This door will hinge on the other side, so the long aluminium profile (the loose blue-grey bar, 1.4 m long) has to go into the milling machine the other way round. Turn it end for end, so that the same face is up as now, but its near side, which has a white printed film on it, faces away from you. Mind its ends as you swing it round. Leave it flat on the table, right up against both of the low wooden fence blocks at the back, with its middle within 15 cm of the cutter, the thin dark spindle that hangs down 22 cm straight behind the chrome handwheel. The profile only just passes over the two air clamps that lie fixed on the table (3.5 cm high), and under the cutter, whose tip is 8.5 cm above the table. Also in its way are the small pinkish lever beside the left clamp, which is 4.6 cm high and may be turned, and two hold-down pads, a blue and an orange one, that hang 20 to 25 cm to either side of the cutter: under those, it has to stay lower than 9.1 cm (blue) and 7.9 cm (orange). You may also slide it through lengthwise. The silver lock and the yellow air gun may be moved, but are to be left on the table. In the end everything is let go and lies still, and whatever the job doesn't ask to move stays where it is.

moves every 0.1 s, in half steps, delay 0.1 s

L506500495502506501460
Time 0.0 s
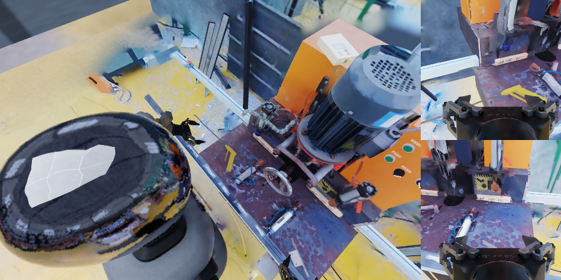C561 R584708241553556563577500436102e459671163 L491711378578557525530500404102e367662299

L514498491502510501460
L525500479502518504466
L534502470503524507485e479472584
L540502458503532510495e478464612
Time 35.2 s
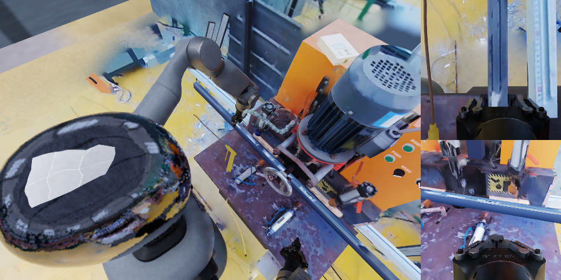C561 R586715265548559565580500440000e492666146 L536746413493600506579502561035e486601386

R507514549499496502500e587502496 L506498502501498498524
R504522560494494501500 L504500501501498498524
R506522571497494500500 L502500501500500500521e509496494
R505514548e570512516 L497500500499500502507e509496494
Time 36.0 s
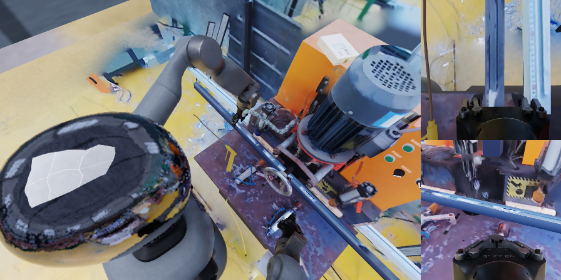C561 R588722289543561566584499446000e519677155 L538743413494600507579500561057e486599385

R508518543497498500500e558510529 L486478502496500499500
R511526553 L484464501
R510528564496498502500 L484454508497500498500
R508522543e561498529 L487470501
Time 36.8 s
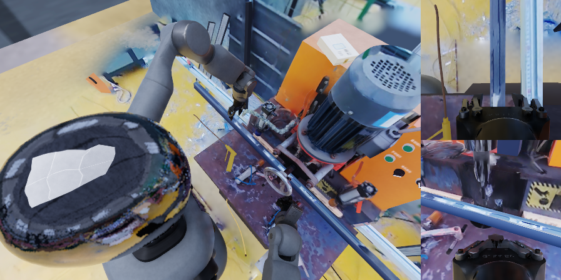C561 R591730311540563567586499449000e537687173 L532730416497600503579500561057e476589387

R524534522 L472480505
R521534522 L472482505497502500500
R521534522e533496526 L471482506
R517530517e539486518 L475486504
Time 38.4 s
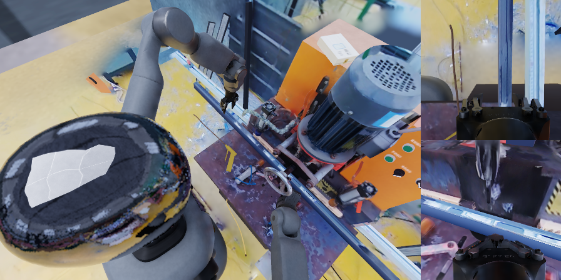C561 R598741327539563567587500450000e555683187 L523721420498600501579500561057e465582388

R506508485 L494502498
R506508485 L496502499
R503508490
R501506496
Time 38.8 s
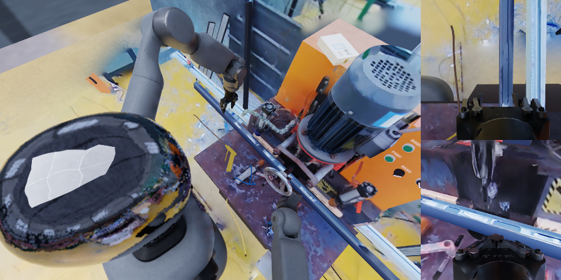C561 R599741325540563567586499449000e555683186 L522721420498600501579501561057e465582388

R501504496
hold
hold
hold
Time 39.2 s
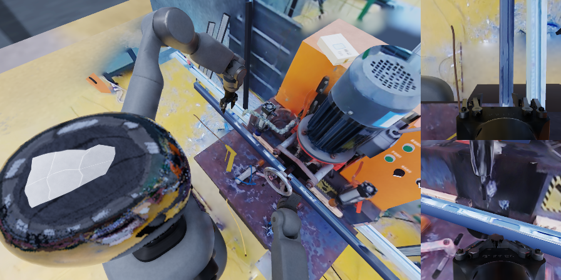C561 R599742325540563566586499449000e555683186 L522721420498600501579501561057e465582388

hold
R505500504
R507500507
R510498510
R511496513e526484511
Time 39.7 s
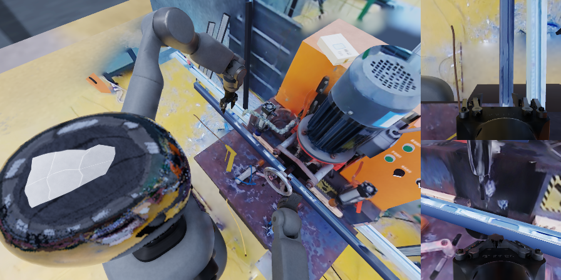C561 R600742325540563566586499449000e556682186 L522721420498600501579501561057e465582388

R512496511e531480512
R516494509
R516498509
R515498511
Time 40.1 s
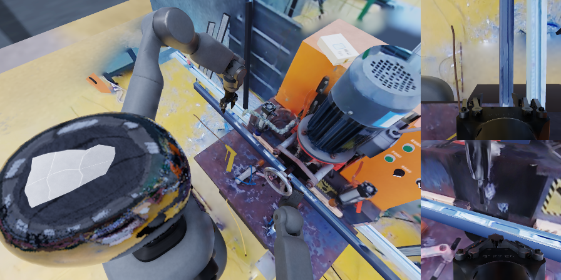C561 R601742327540564566586500449000e559680188 L522721420498600501579501561057e465582388

R515496511e521486512
R513494512e525482513
R517494510
R517494510
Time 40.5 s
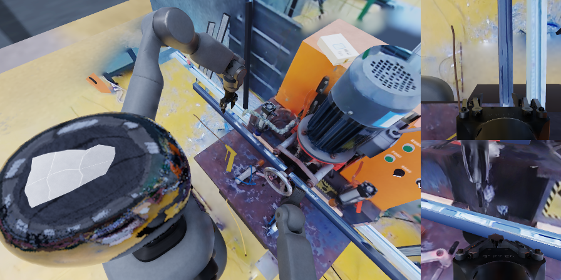C561 R603743328539564566586500449000e562678190 L522722420498600501579501561057e465582388

R515494511
R516492512e518486513
R518492513e522484514
R519492511
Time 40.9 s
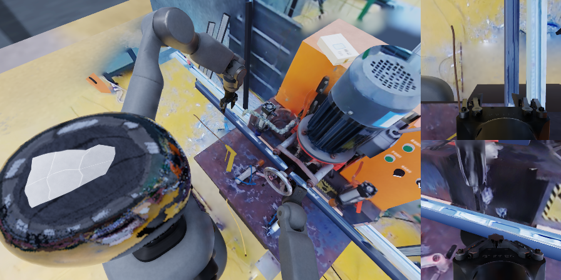C561 R604743330539564566586500449000e564677192 L522722420498600501579501561057e465582388

R522490511
R500500500500500500500
R500500500
hold
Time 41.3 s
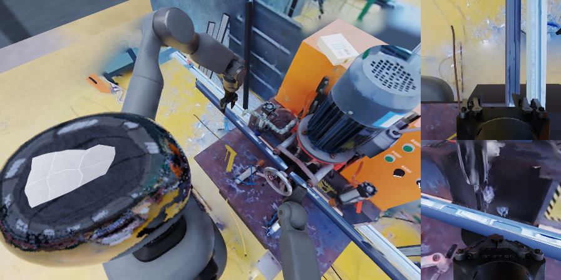C561 R604744330538565566586500450000e565676193 L522722420498600501579501561057e465582388

hold
R491480481
R479464460
R465452443
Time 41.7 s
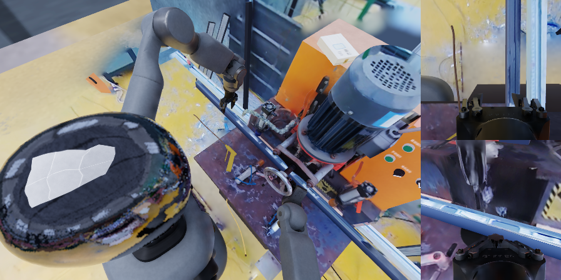C561 R603742328539565566586500449000e564675190 L522722420498600501579501561057e465582388

R458448438
R457444437500498500540
R458444438500498500540e495444435
R468458455500498500540e499452453
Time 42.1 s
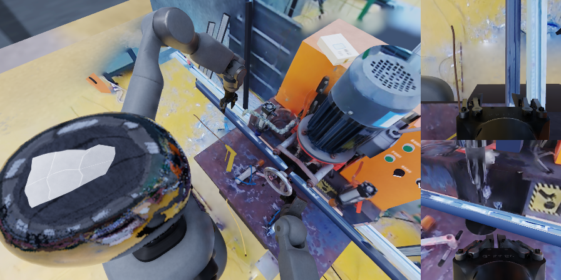C561 R596732315539565566586500449017e563668177 L522722420498600501579501561057e465582388

R478470469500498500530
R488484489500498500518
R495492496500500500509
hold
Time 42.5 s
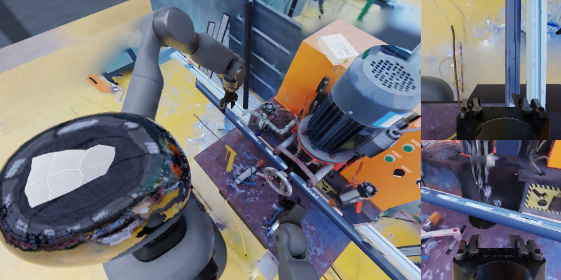C561 R593727309538565566586500450056e562662171 L522722420498600501579501561057e465582388

hold
hold
hold
hold
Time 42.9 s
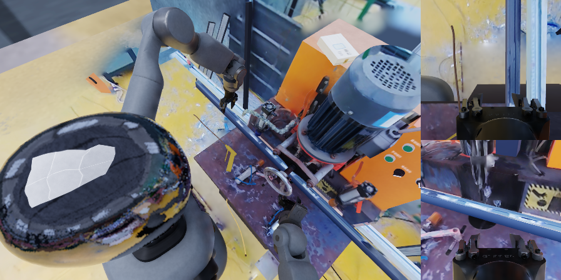C561 R593727309539565566586500449057e562662171 L522722420498600501579501561057e465582388

hold
hold
hold
hold
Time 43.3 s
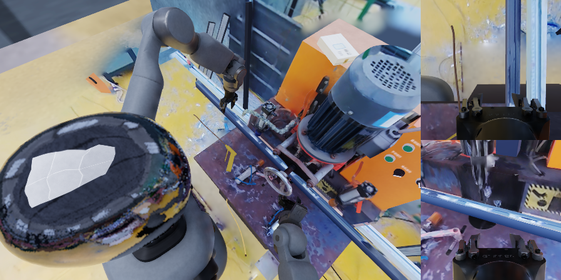C561 R593727309539565566586500449057e562662171 L522722420498600501579501561057e465582388

hold
hold
hold
hold
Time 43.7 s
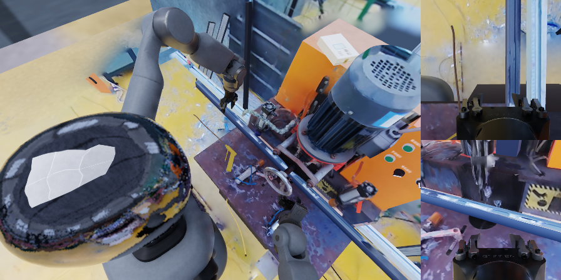C561 R593727309539565566586500449057e562662171 L522722420498600501579501561057e465582388

done
